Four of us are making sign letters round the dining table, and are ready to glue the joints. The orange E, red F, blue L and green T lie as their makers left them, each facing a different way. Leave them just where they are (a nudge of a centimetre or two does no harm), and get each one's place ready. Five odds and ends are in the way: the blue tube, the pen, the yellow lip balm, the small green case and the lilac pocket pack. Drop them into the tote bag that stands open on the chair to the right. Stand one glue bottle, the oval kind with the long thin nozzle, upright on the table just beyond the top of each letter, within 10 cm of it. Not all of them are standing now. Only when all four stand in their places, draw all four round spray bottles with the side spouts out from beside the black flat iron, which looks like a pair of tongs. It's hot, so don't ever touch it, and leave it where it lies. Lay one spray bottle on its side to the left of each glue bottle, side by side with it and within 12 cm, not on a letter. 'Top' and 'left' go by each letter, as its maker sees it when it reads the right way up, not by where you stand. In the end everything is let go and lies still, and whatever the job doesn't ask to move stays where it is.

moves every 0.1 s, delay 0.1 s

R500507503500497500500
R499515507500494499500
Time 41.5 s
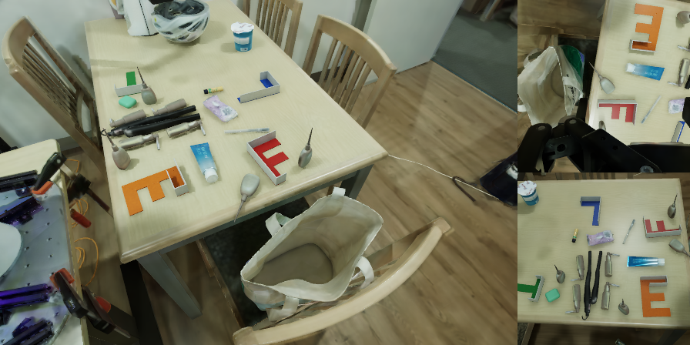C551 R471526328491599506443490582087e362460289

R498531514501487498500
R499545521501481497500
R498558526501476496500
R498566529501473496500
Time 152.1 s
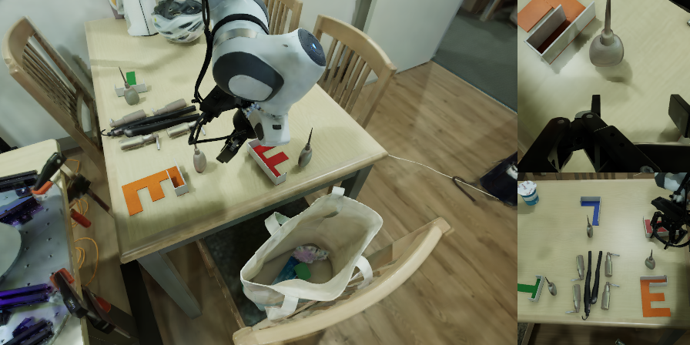C551 R481628371455588516537502593066e427490327

R538480515473510465500
R538481511474511464500
R540482507476512463500
R542482506478513462500
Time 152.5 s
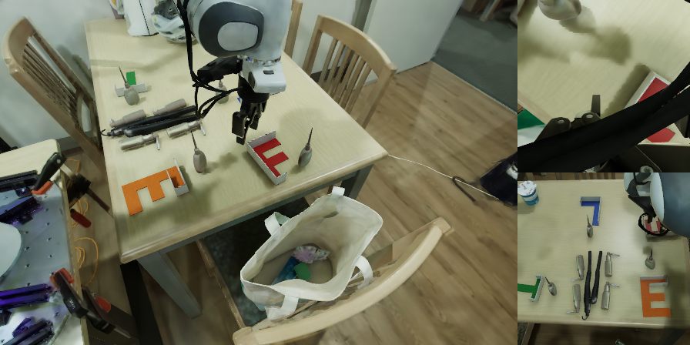C551 R494623379490599492546512588066e417487339

R544484507480512462500
R546487508481512461500
R547489509483511463500
R548491509485509464500
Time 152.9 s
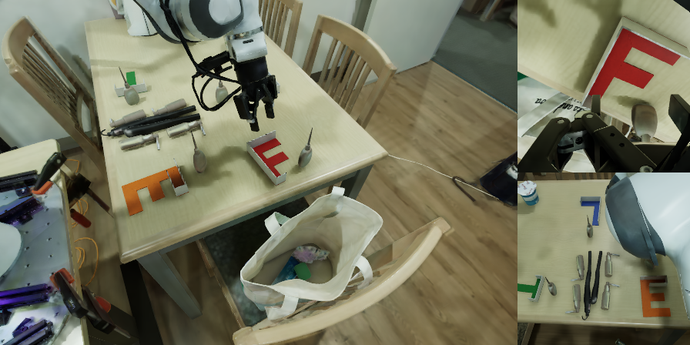C551 R507618385529591469560509580066e407492353

R544497504488507471500
R540503498491506478500
R533507491495505486500
R528508485497504491500
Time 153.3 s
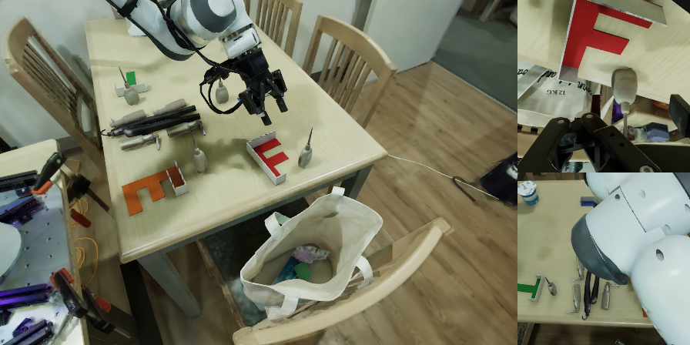C551 R514618388546579459564503577066e401500363

R521503485498503494500
R515499487499503496500
R511497490500502497500
R509496491500502498500
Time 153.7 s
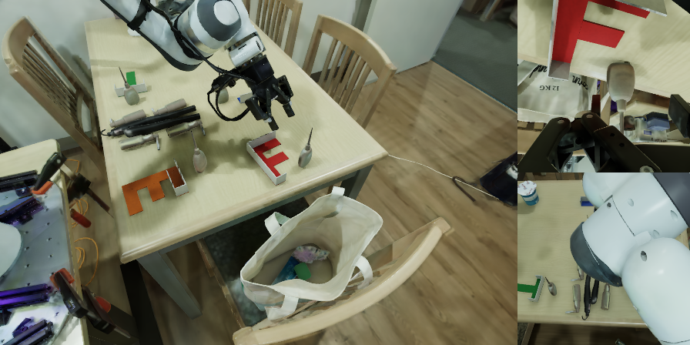C551 R518621387549576457564501576066e402505365

R508496490500503498500
R507497489500503498500
R506497490
R504498492
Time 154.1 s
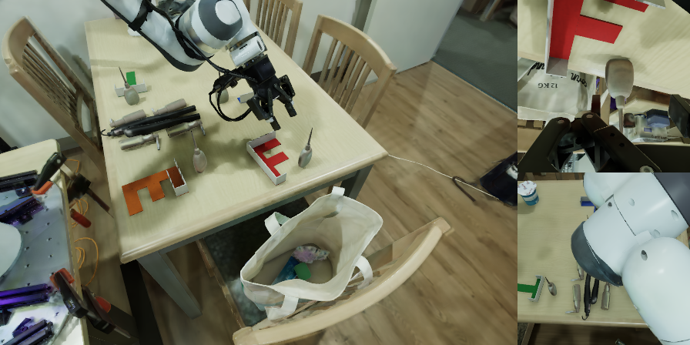C551 R520620385550575457565500576066e403505365

R501499496
R498500500
R496500502
R495500503
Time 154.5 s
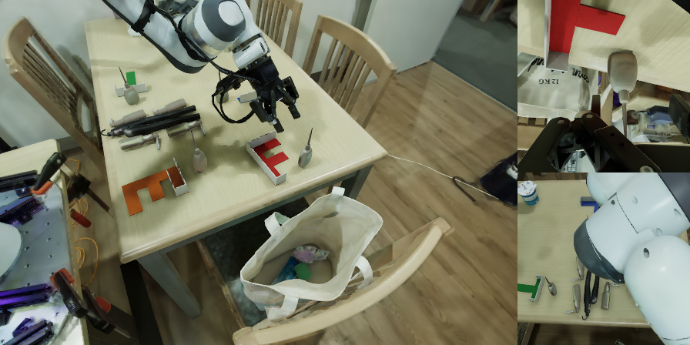C551 R521620384550575456566500575066e404505364

R496500502
R497499500
R498498499
R499498498
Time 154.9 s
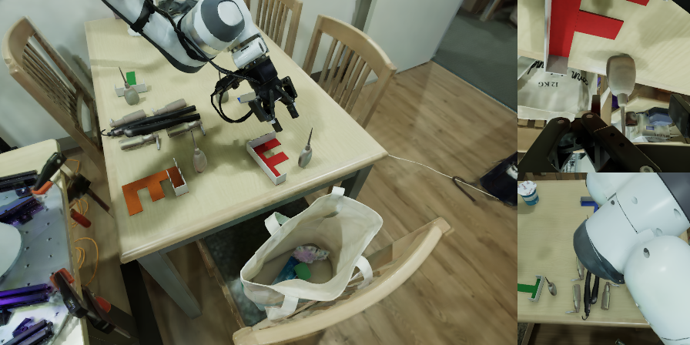C551 R521620385550575457566500575066e403505364

R499498498
R498499498
R498500498
R498500498
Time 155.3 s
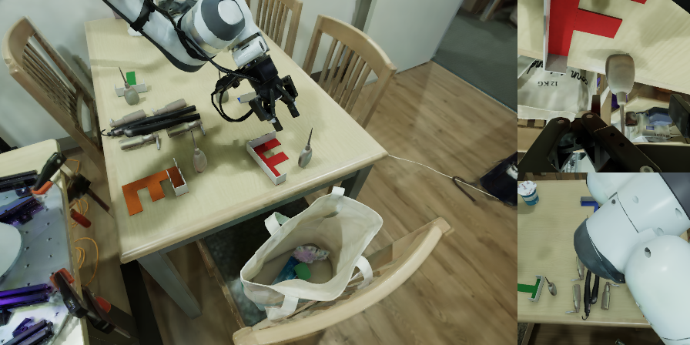C551 R521620385550575457566499575066e404505364

R498500498
R498500498
hold
hold
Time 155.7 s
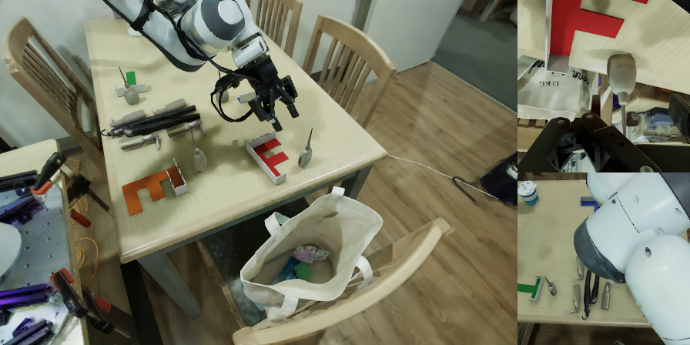C551 R521620385549575456566500575066e404505364

R502505496500499501500
R506510494500498501500
R512520487500492501500
R518528482501487500500
R523536479501484500500
R526541477500484500500
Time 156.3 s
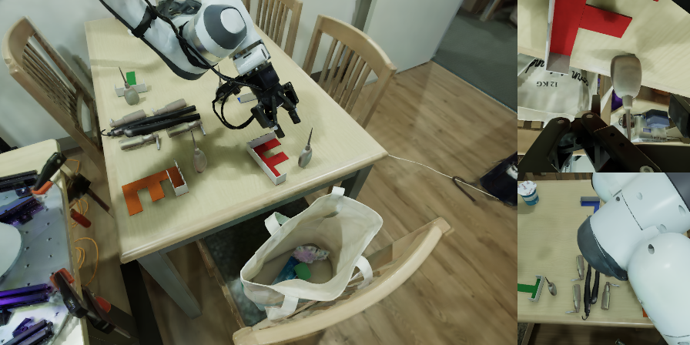C551 R523624381551576459563500578066e406505363

R527539481500488499500
R527535487500491499500
R525528494499494498500
R524522499499495498500
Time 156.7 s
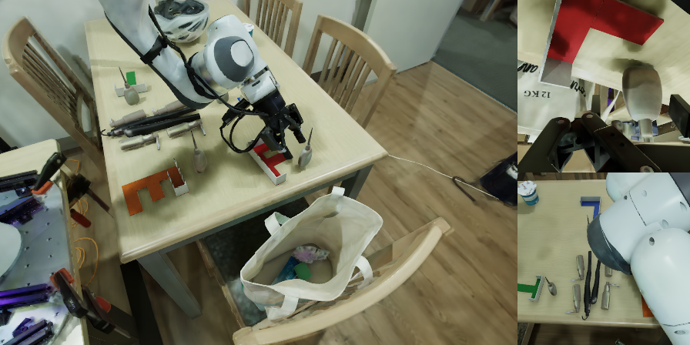C551 R527634373553577463556501583066e411510363

R523517504500495498500
R521515506500495498500
R518512506500495498500
R515510506500496498500
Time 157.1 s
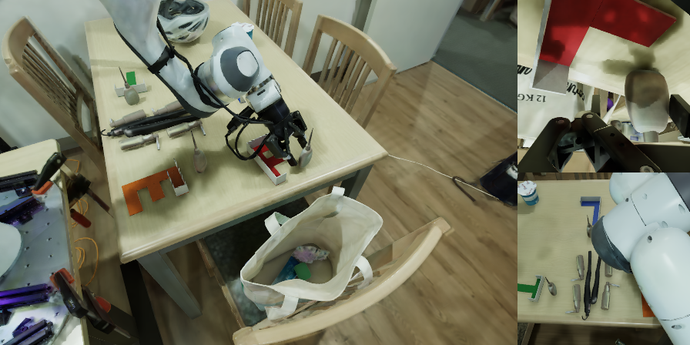C551 R530637371554576463556501583066e413513363

R513509507500496499500
R512508507500496499500
R512507507501496499460
R511507506500496499460
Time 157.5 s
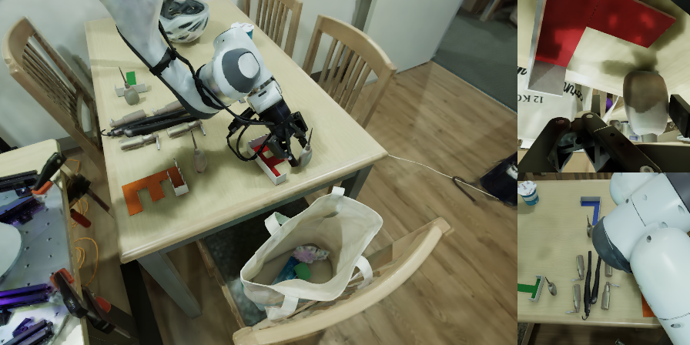C551 R531638372554576464555501584064e414515363

R510507505500497499460
R508506503500498499460
R505503501500499499460
R502501500501499499460
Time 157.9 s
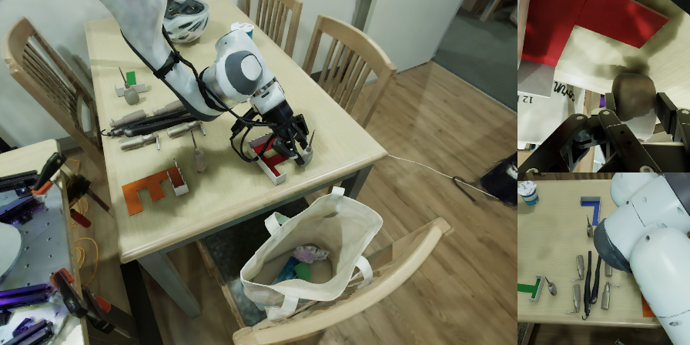C551 R533639373555575465553501585043e414516363

R502501500501500499460
hold
hold
hold
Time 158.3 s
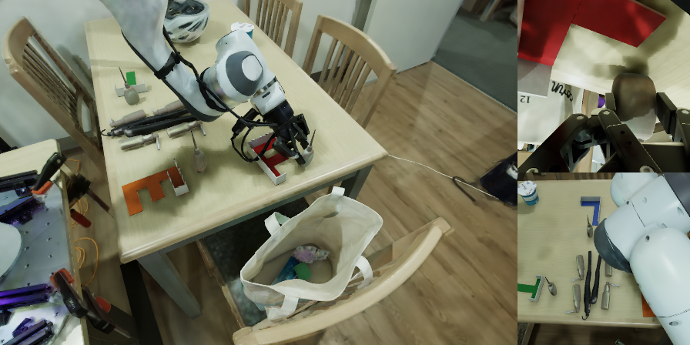C551 R533639373556575465553500585043e415517363

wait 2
R500490499
R499479499
R491463505500499500490
R482448512500498501490
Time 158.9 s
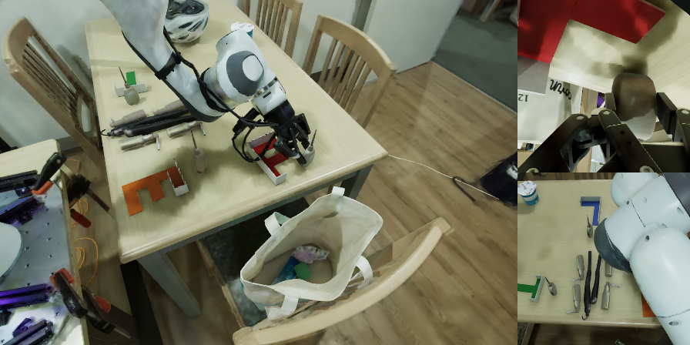C551 R534638373557575466552500585043e414516363

R458446529500495501490
R435451541499493502490
R416466548498491503490
R407480550497490503490
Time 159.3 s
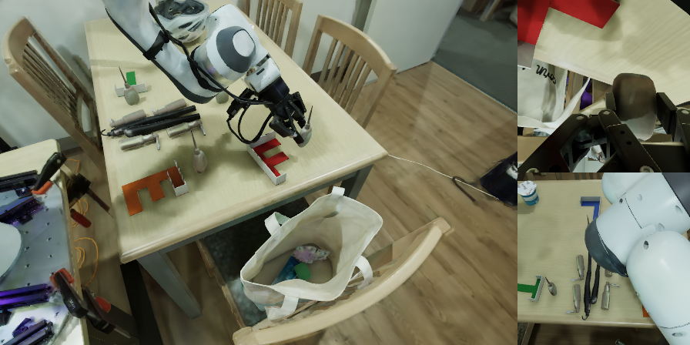C551 R529626385560575472546497589043e407509364

R410496543497492502490
R418507536497493501490
R439517520498496500490
R458523509
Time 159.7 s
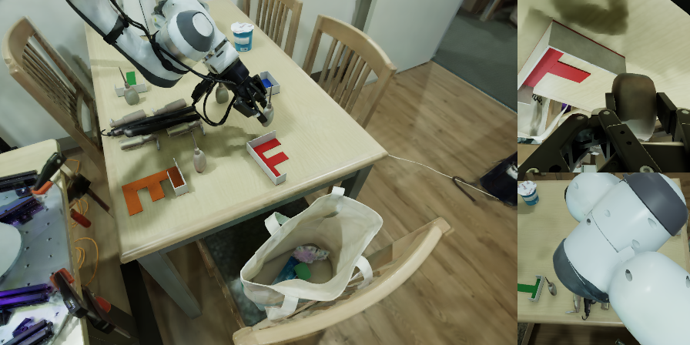C551 R505628404561576478534499594043e393505369

R479524498
R491523493
R496518494
R498513497
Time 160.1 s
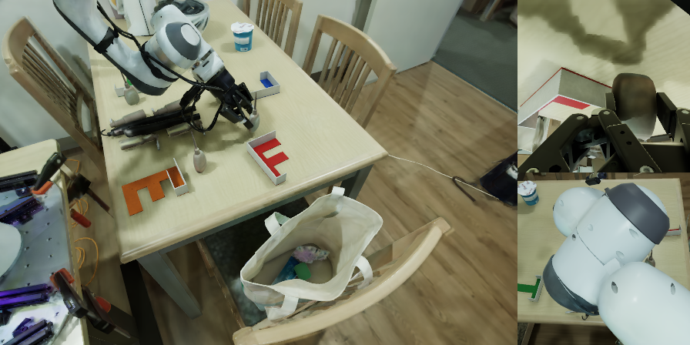C551 R498636405561576478533501594043e388508372

R499507501
R499503502
R498502502
R498503501
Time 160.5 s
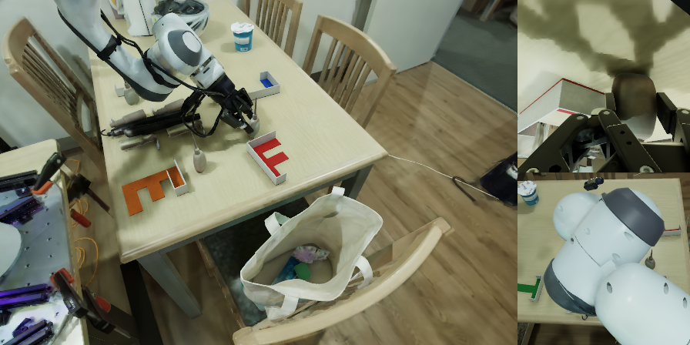C551 R498639404562575478533501594043e388511373

R497503500
R497503500
R497503500
R497503500
R497503500
R497503500
R497503500
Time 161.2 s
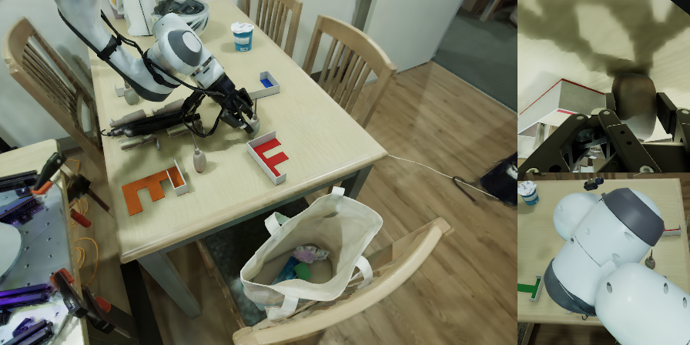C551 R498639404562575478534500594043e389511373

R497503500
R498501500500500500490
R499500499
R498499499500500500523
R498499499500500500523
R498499500500500500523
